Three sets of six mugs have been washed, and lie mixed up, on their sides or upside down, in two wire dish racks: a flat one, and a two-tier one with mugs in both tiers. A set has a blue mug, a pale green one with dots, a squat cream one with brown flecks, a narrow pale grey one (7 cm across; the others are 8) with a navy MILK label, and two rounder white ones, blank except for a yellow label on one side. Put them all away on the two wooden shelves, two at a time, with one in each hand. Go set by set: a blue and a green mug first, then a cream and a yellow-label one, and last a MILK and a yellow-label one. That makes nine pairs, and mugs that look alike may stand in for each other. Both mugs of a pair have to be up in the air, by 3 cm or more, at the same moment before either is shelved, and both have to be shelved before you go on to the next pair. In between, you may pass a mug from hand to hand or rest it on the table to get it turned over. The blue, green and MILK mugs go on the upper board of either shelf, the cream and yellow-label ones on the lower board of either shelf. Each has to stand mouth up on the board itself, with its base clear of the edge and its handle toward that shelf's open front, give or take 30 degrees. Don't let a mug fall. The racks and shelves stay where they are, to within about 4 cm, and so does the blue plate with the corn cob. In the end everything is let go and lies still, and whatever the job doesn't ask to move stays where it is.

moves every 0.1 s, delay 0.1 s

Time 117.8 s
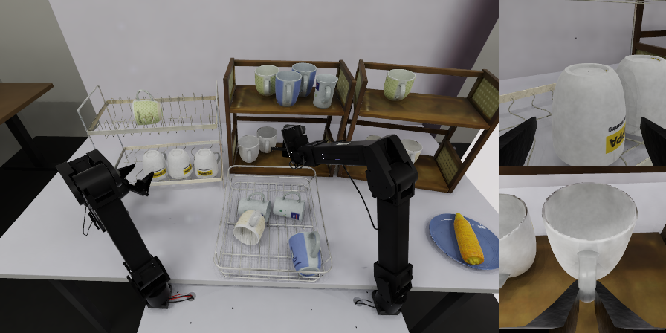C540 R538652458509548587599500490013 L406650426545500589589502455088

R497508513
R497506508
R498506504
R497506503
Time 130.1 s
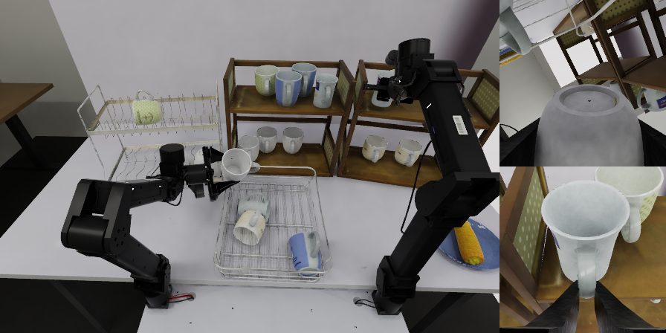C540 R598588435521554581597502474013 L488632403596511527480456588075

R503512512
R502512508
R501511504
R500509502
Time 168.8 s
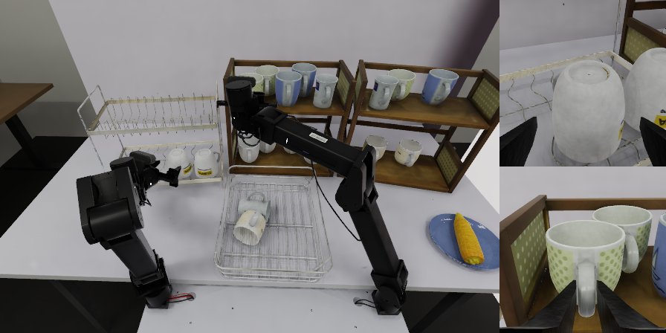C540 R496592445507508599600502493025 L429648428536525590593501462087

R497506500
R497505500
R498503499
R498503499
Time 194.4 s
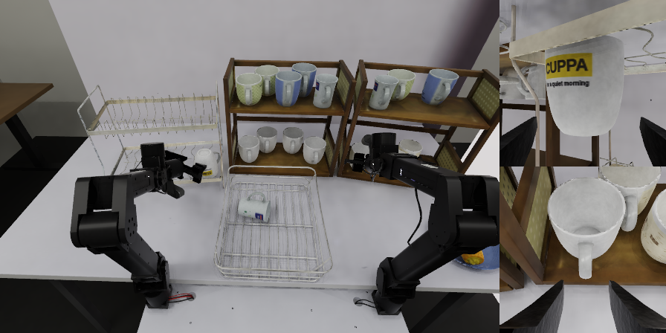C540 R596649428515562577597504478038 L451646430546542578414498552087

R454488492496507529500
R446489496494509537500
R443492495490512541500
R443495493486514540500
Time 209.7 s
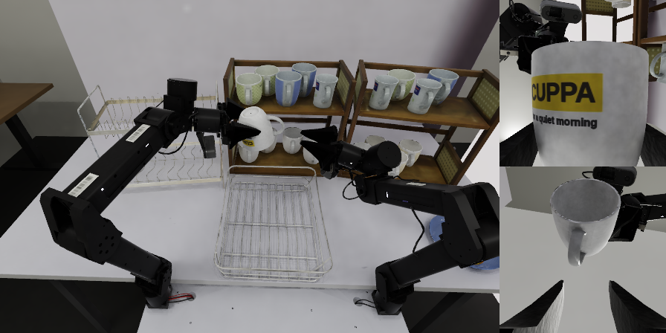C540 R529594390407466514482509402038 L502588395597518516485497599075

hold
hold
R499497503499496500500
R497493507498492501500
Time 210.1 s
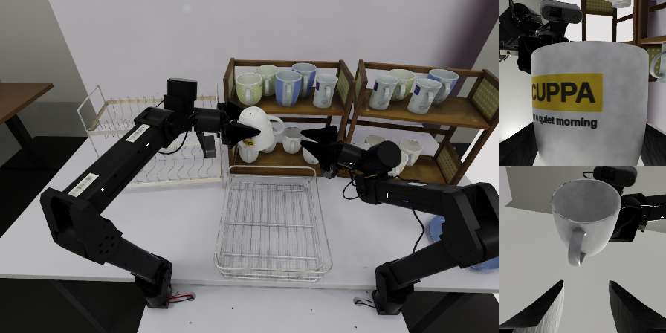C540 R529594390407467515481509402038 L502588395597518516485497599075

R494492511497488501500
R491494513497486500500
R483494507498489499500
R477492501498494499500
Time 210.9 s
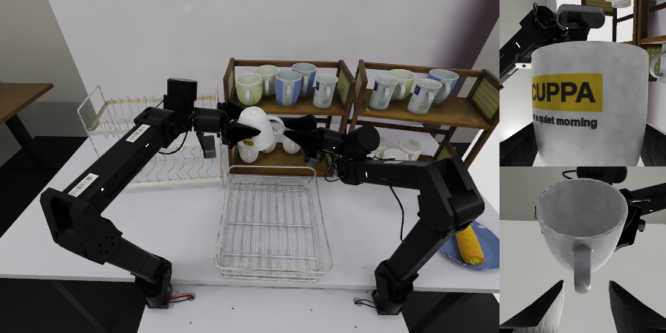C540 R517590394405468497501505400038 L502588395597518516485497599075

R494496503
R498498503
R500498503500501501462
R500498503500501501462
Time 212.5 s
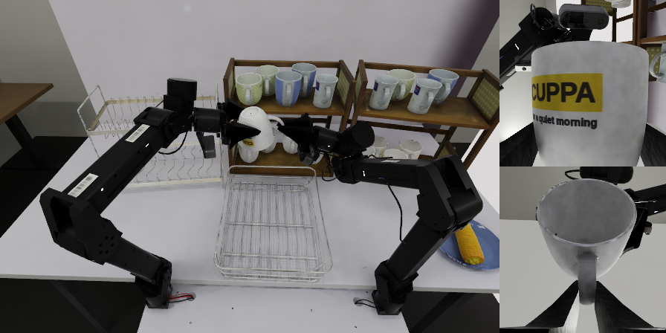C540 R515589395405467498500505400013 L502588395597518516485497599075

L501500500500500500513
L500501501500500500510
R501498500 L499504501
R501498500 L499504500
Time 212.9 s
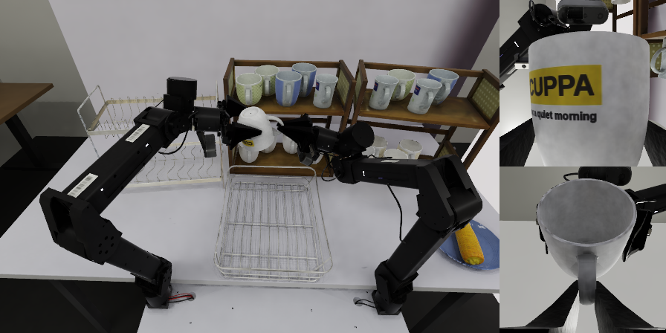C540 R515589395405468498501504400013 L502586395597517516485495599086

L500504500
L500503500
L500502500
hold
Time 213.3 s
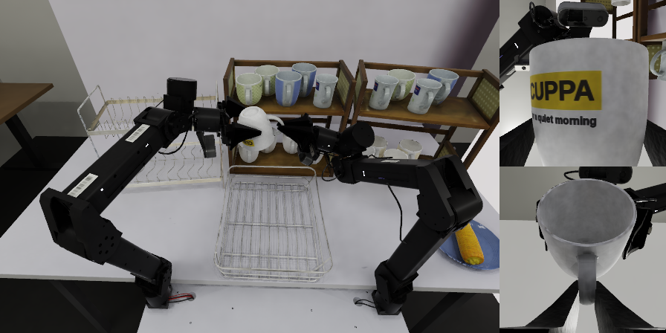C540 R515589395406467498501504400013 L502587395597518516485496599086

L490500499
L480498497
L471494493
L466491489
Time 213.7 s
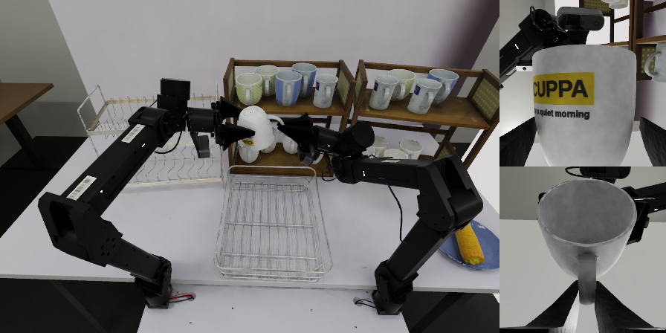C540 R515589395406467498500504400013 L498587395597518517484497599086

R510502508494502498490 L466495493513498504500
R520503515487504496490 L468502499525495509500
R534507523475507494490 L474507506535493515500
R542513527467507493490 L478510510538493518500
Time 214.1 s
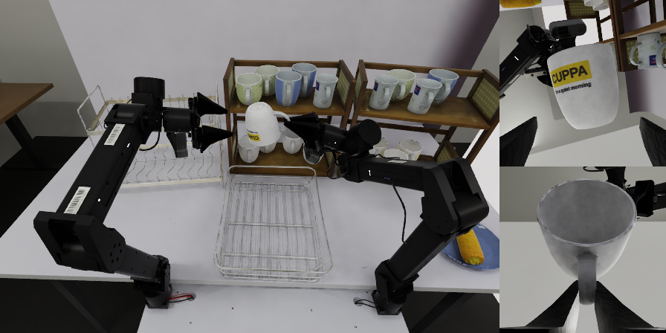C540 R521588399405469507494495400013 L483586394595520525480476595086

R549519526461507495490 L479513513539493522500
R551523523457508498490 L478513513538492524500
R551527516455507502490 L478512513537493526500
R549529512455507505490 L477510513537493528500
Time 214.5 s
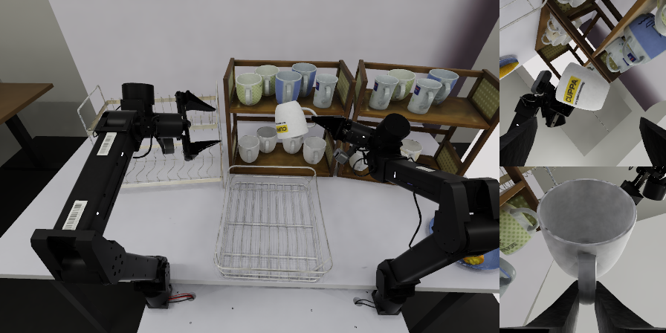C540 R539592408407479531480458412013 L476590398587527542483436575086

R547532508455507508490 L476510513536494530500
R545532504456507511490 L474508512535494531500
R542533500457507515490 L473507512532495534500
R540534498458507517490 L472506511531495535500
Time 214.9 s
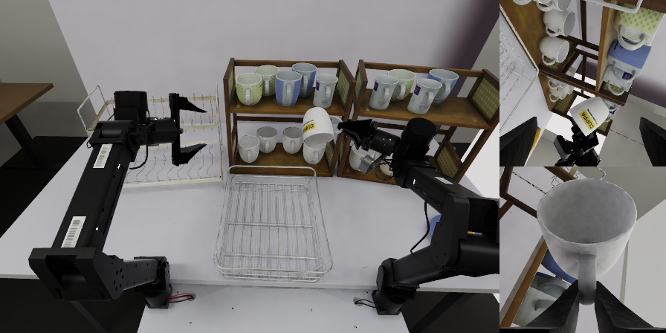C540 R562602414418493557477414455013 L467595402570532563511407536086

R537533495460508520490 L471507509529495537500
R536532493462508523490 L470507508527495538500
R535531493464509525490 L468505507525495540500
R534530493466511527490 L467504505523495541500
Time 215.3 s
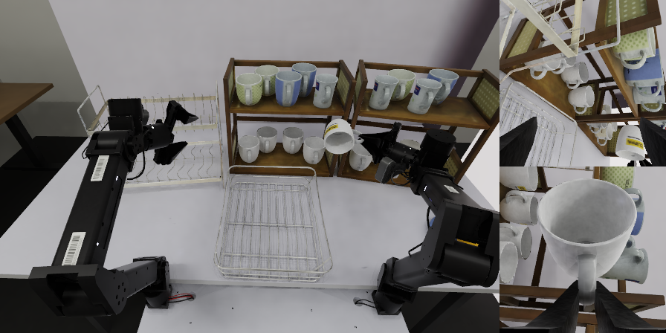C540 R580613414431504573497400502013 L457598404551535578550414506086

R534529493468513528490 L466503503520495542500
R535527494470514529490 L466502502518495543500
R538525497473517529490 L465502500515495544500
R540524499475519529490 L464501498513495545500
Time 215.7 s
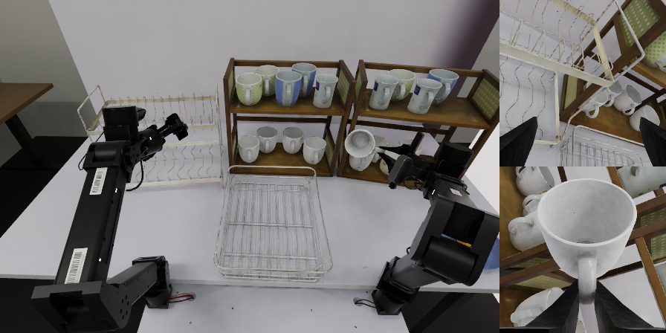C540 R597624414451514586534412534013 L445601405528536589586450492086

R543521499478521529490 L468500497509496541500
R545517499481523529490 L472499496507496536500
R548507498485525528490 L483498498504497521500
R551499499488526528490 L492496499503498509500
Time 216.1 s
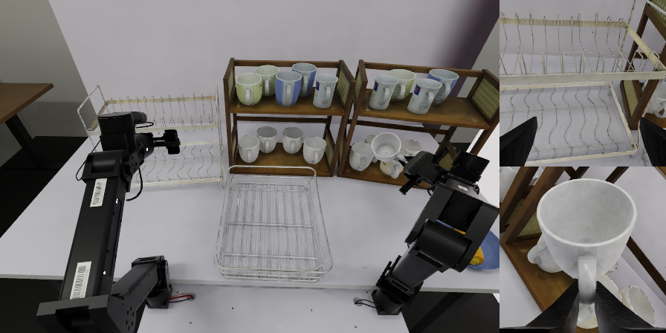C540 R619634414479529593573441535013 L435603404508535593600495494086

R551493498493526527490 L497496500502499503500
R551492498495527527490 L498496500
R544508496494525528490 L498496500
R538523494493524529490 L498496500
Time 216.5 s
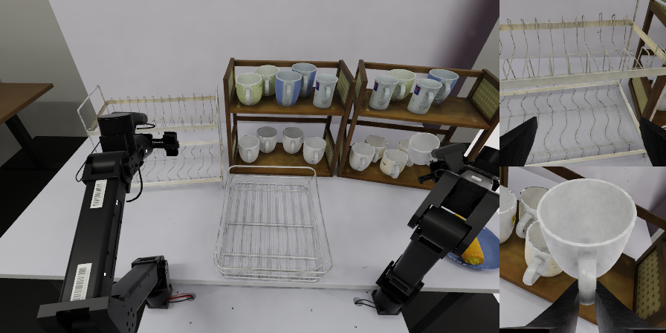C540 R642634412510540591595469503013 L434603404506534594600500494086

R524531493494519527490 L499496500
R516528494496516523490 L500497500
R504510500501507514490 L500498500
R496497505504499507490
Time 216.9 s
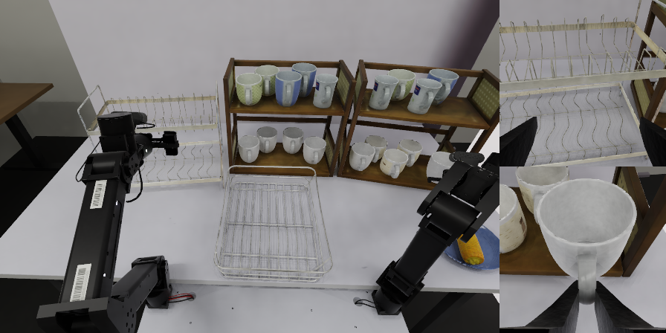C540 R655648407524557579596496474013 L434602404505534594600501495086

R492490509506495503490
R491490509506494502490
R491491509506494502490
R491491509506494502490
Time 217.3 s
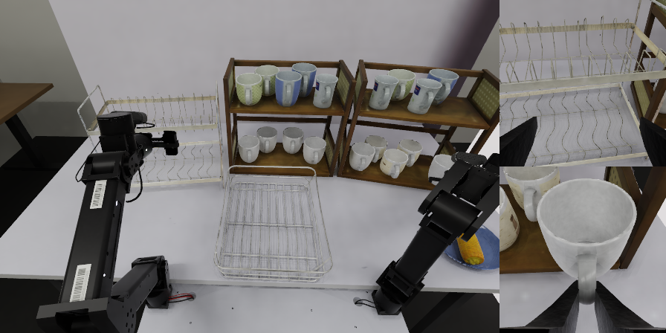C540 R655648406525558578596498471013 L434602404505533594600501495086

R492491508506494502490
R494494506504495501490
R496497504502497501490
R498499502
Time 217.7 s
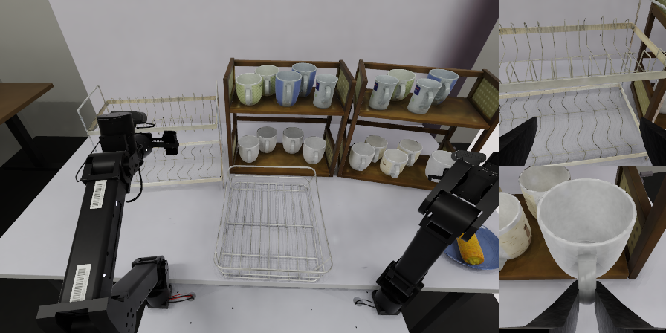C540 R654646408520554581597501475013 L434602404505533594600501495086

hold
hold
hold
hold
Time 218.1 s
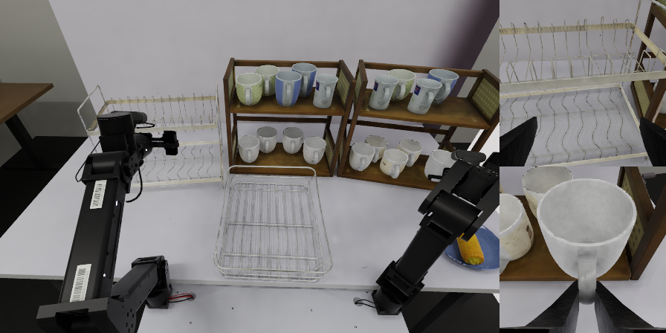C540 R653646409520554582597501476013 L434602404505533594600501495086

hold
R503507509500501500490
R506513518
R508517525500503499490
R511515527500504498490
R511511523501503497490
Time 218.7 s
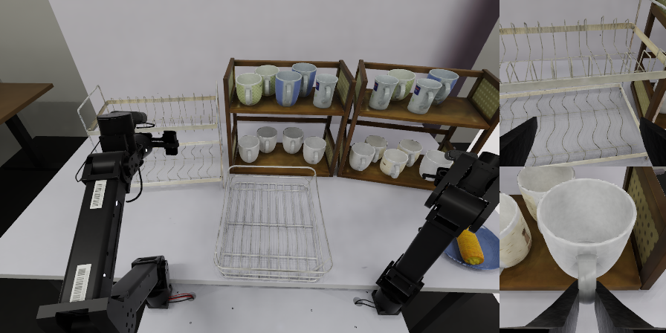C540 R654651416518555582597502477013 L434602404505533594600501495086

R510509517501502498490
R508508510
R505508505
R504507502500502498490
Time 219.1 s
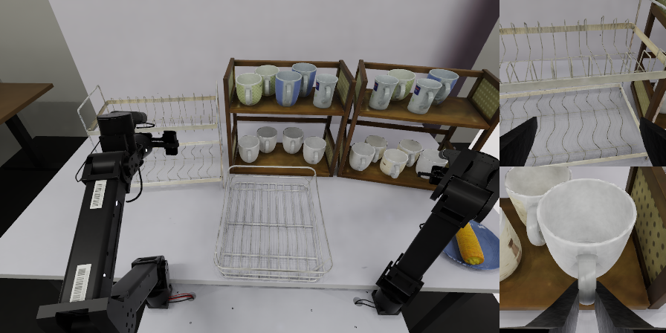C540 R656655422519554582597502476013 L434602404505533594600501495086

R504508500499502498490
R503507499
R503505498
R503504498499502499522
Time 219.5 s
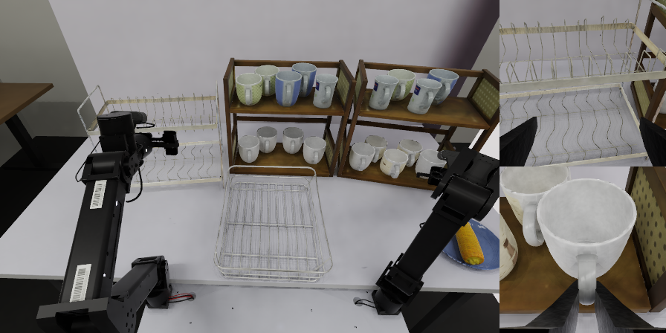C540 R656657423520553582597501476013 L434602404505533594600501495086

R503503498499502499522
R502505496498502500516
R500511494497502502500
R500511495497502502500
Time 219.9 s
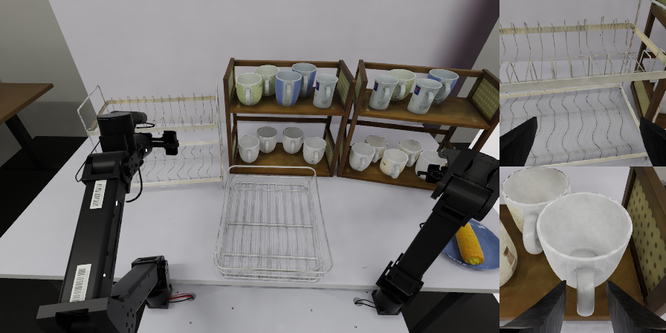C540 R657655424521551584597499476033 L434602404505533594600501495086

R501508496497502501500
R501505497
R500503498
R500502499
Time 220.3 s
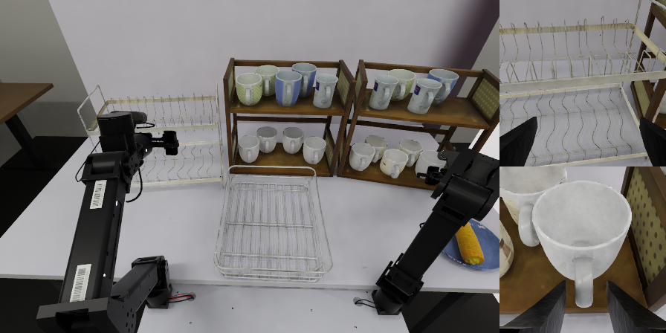C540 R657657423522553582597500475033 L434602404505533594600501495086

hold
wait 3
R498495492
R496489483
R494483476
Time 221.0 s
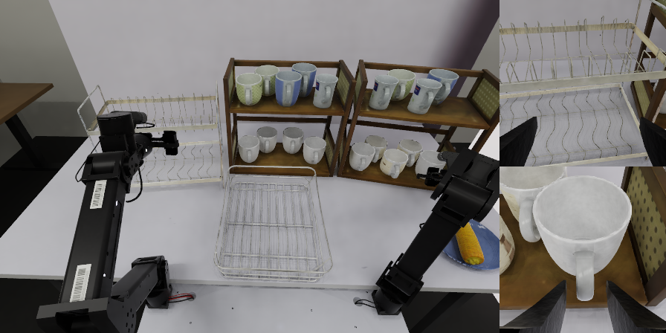C540 R657656421522554581597500474033 L434602404505533594600501495086

R493480473
R483479466
R474478460
R468485462
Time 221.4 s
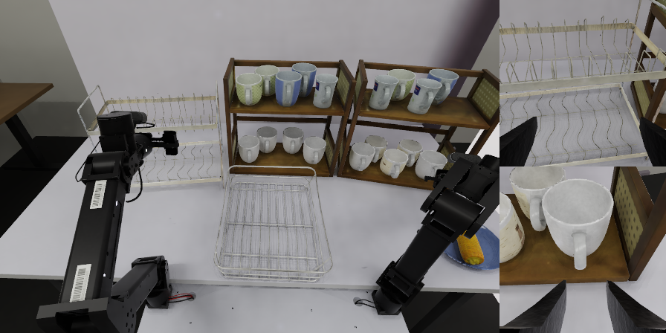C540 R654650410524553581596499473033 L434602404505533594600501495086

R466494466
R471501475
R478501483
R488500492
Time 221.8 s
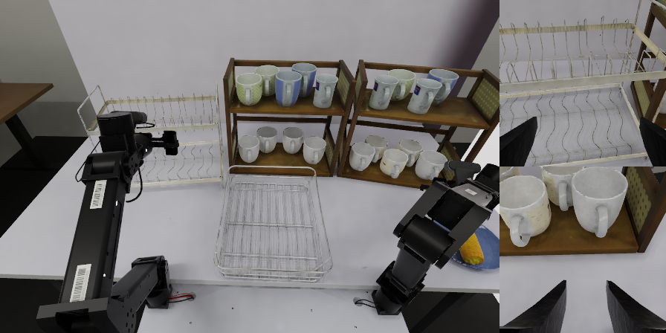C540 R642646396523553581596499473033 L434602404505533594600501495086

R495499498
R498499500
R498498500
R498498501
R498498501
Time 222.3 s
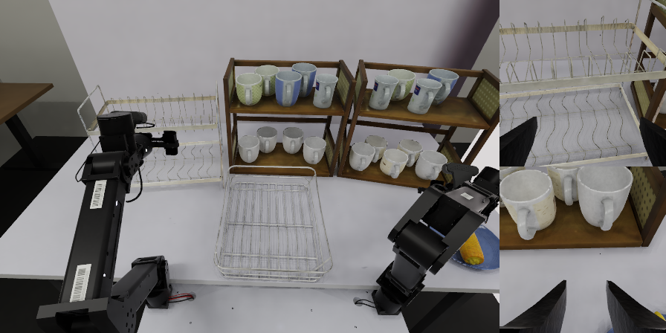C540 R640646395523553581596500474033 L434602404505533594600501495086

R499498500
hold
hold
hold
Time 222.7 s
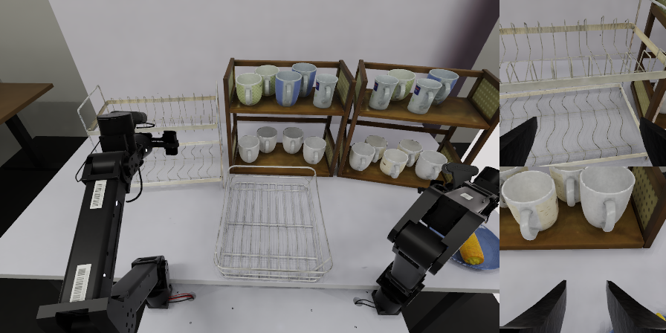C540 R640646395522553582597500474033 L434602404505533594600501495086

hold
hold
hold
hold
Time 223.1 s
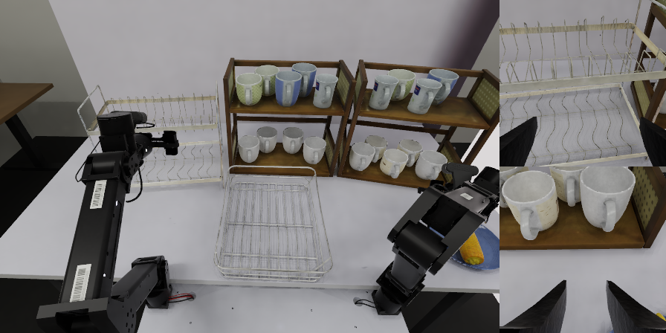C540 R640646395522553582597500475033 L434602404505533594600501495086

hold
hold
hold
hold
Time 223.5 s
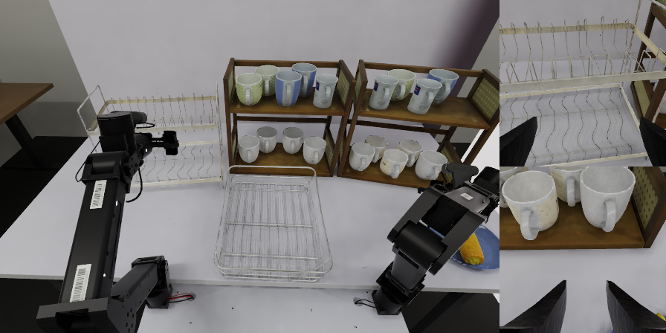C540 R640646395522553582597500475033 L434602404505533594600501495086

hold
hold
hold
hold
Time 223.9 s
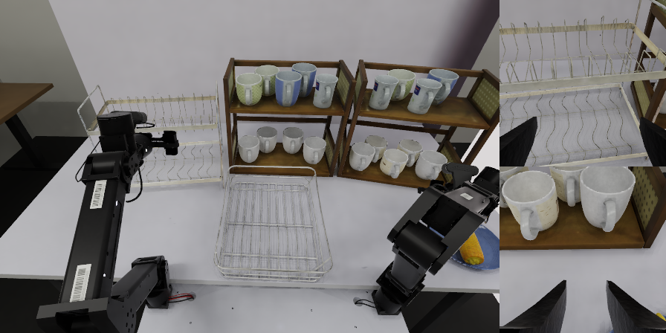C540 R640646395522553582597500475033 L434602404505533594600501495086

done
